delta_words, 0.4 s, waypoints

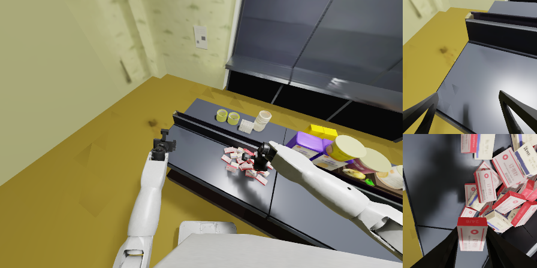R 339 754 288, 6 100 -3, 31 1 95, 38. L -226 718 452, -6 61 79, 99 14 -3, 89. Base. Camera 896, 0 82 58, 100 0 0

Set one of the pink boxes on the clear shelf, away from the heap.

R right 108 down 11 near 109 cw 4 tipright 1 close 2 L right 0 close 1 B500500500
